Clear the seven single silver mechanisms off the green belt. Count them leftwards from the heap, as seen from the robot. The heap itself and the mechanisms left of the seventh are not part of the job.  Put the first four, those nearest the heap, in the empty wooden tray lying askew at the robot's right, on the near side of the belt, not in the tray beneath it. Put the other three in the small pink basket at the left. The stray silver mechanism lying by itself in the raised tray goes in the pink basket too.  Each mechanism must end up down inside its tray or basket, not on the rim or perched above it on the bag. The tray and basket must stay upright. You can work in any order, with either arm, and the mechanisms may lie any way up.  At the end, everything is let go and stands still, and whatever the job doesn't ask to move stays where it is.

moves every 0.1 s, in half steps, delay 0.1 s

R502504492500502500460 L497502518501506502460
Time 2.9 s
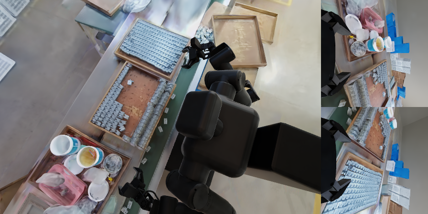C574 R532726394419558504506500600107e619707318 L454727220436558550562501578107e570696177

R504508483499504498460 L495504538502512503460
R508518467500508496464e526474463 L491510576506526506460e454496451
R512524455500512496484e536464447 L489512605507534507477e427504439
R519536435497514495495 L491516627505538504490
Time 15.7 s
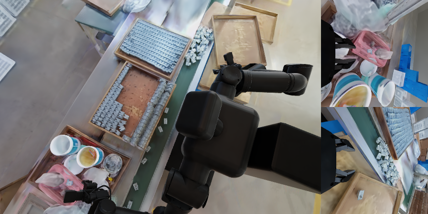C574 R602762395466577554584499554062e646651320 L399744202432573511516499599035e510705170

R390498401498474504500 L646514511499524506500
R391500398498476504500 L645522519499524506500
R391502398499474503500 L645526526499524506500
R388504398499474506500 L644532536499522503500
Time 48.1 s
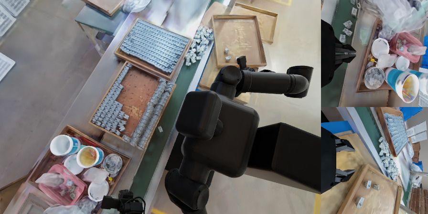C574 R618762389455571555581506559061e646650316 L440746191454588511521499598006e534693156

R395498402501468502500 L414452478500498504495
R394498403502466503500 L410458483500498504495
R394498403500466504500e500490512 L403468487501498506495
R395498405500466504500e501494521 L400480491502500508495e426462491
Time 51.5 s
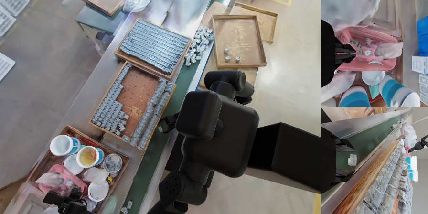C574 R502775287431564465456502590061e618708326 L373758194458588520544500590006e472681174

R488512496 L492532510
R492506498 L496516505
L499506506
hold
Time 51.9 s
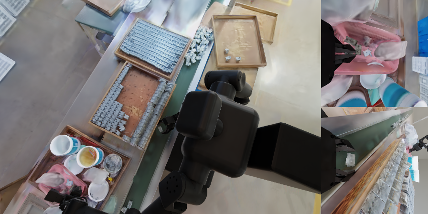C574 R501777286431563465456502590061e615709325 L372763195458588520544500590006e470683178

L500502504
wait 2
R500500500500500500460 L501502502500500500514
R500500500500500500460 L501500502500500500510
R500500500500500500460 L501500502500500500507
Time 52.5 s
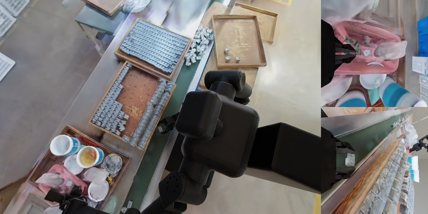C574 R500777286431563465456502590048e615709325 L371763196458588520544500590011e470683178

R500500500500500500460
R500500500500500500460
R500500500499500498460
R510488505 L503492498
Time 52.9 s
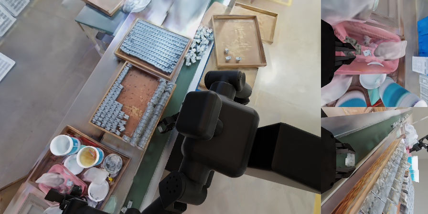C574 R500777286431563465456502590046e616709326 L371763196457588520544501590014e470683178

R522474512 L505484497
R534464517 L508470490
R539458518500502500490 L513460490
R545472531500514500490 L516452488
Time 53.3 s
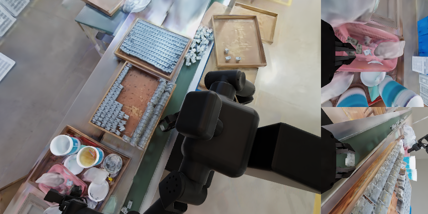C574 R506770289431563465456501590046e622703327 L374758195458588520544500590014e472681174

R552486546499524498490 L518446487
R574494567499532498490 L519438486
R590492585499536498490 L521434485
R608498596500536496490 L519440486
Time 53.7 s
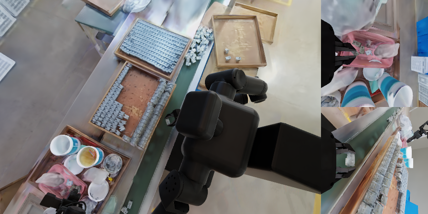C574 R518767302424563481477502597046e633690325 L378746193458588521544500590014e476676167

R608496600502536496490 L516448488
R610500599501536494490e544404464 L511464491
R610500599500536496490e530414458 L507476493
R609498602500538496490 L506488494
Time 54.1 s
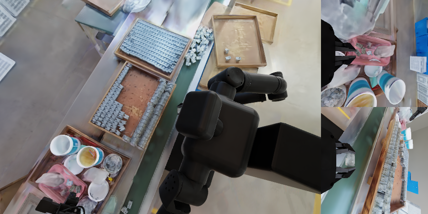C574 R538765323422563501504502600046e643671320 L380738192458588521544500590014e478672163

R609496602501538497490 L502496496
R607494601501536497490
R608496600501536497490
R606494599502536499490
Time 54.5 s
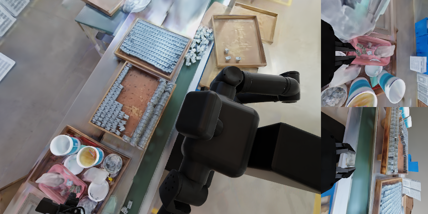C574 R557764341425563520528503596046e645661315 L381738191458588520544500590014e478671163

R606494599501536497490e505468504
R604492600501536497490e504472514
R602492597501536497490
R602490597502538499490
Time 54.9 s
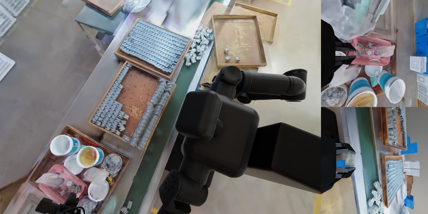C574 R578763362434564540553503585046e646655314 L381737191458588520544500590014e478671163

R600488598502540499490
R601488600502540499490e502490515
R600488598502540499490e502492522
R600490598501538497490
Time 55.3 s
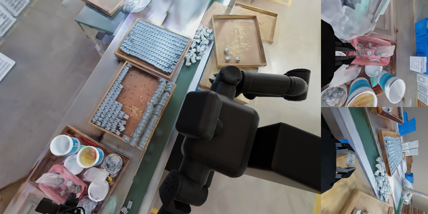C574 R602760385451563560579503561046e646653315 L381737191458588520544500590014e478671163

R600490598501538497490
R598490599502538499490
R595490601502538499490
R595492601502538499490
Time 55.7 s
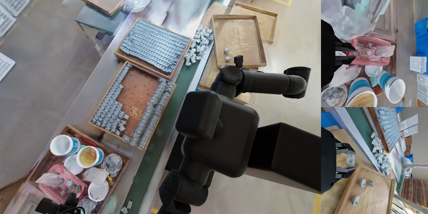C574 R621759403469564570592502539046e646654318 L381737191458588520544500590014e478671163

R594490604502538499490
R595490601500538500490
R593488602500536500490
R586490595502532499490
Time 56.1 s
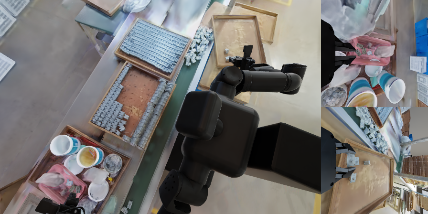C574 R644758425493565576600502507046e646659326 L381737191458588520544500590014e478671163

R577492587502530499490
R555494563500522500490e490530530
R534494545501512502490e493524519
R516496523503506501490
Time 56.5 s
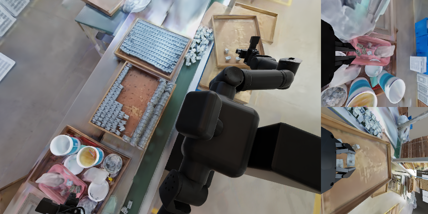C574 R656757437505565576600501492046e644663332 L381737191458588520544500590014e478671163

R501498509
R495498503
R497498502
R497498502
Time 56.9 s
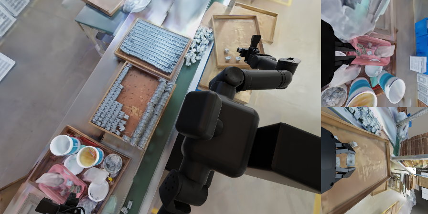C574 R658757439507564576600501490046e644664333 L381737191458588520544500590014e478671163

R497498502
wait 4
R501512513
R503526524
R501552528
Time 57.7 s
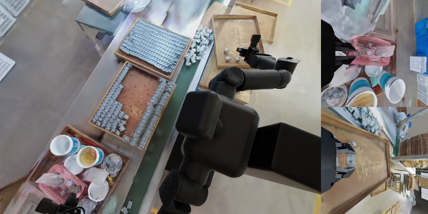C574 R657759442506564577600501491046e642668336 L381737191458588520544500590014e478671163

R502570527497502502490
R500566526
R500554523
R501542516
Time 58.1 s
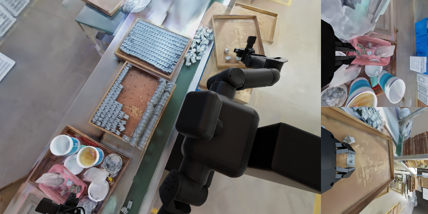C574 R658771448506565576600502490046e637677343 L381737191458588520544500590014e478671163

R500532512
R499518506
R500508500
R502504499
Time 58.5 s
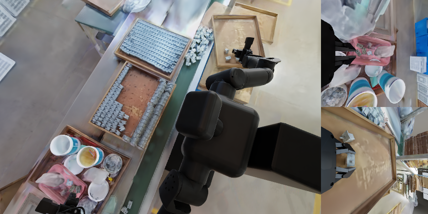C574 R658775449506565576599502490046e634681346 L381737191458588520544500590014e478671163

hold
hold
hold
hold
R501500497500500500514
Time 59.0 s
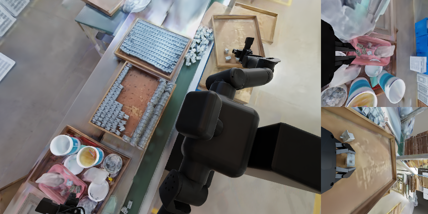C574 R658775449506565576599502490046e634681346 L381737191458588520544500590014e478671163

R501498497500500500510
R499484491500500500508
R499470484
R502448473
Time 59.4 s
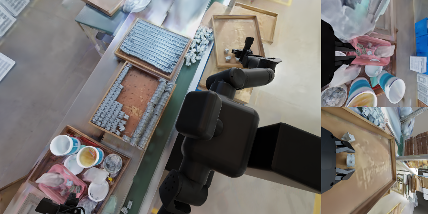C574 R657772448506565576599502490054e636677343 L381737191458588520544500590014e478671163

R501430464
R503416456
R501410452
R501428464
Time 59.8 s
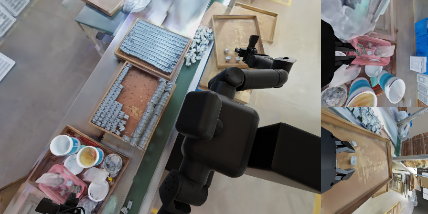C574 R657759441506565576599502490054e642667336 L381737191458588520544500590014e478671163

R501450476
R500476488e505486478
R502492496e502500487
hold
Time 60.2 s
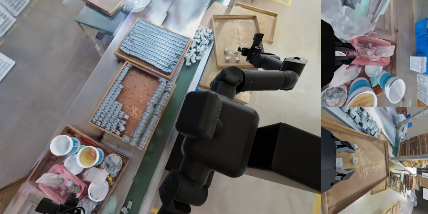C574 R657751436506565576599502490054e645659329 L381737191458588520544500590014e478671163

hold
hold
hold
hold
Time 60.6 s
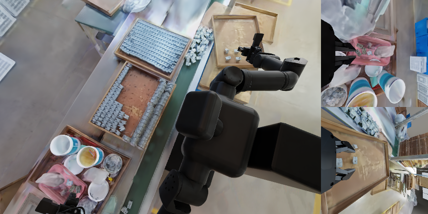C574 R657751436506565576599502490054e645659329 L381737191458588520544500590014e478671163

hold
hold
hold
hold
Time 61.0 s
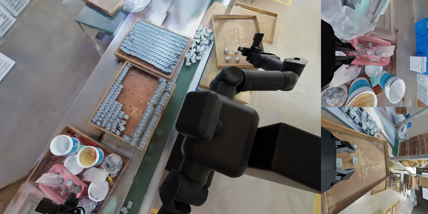C574 R657751436506565576599502490054e645659329 L381737191458588520544500590014e478671163

hold
hold
hold
hold
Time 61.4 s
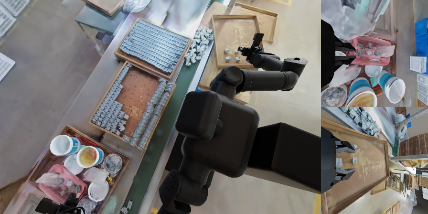C574 R657751436506565576599502490054e645659329 L381737191458588520544500590014e478671163

done
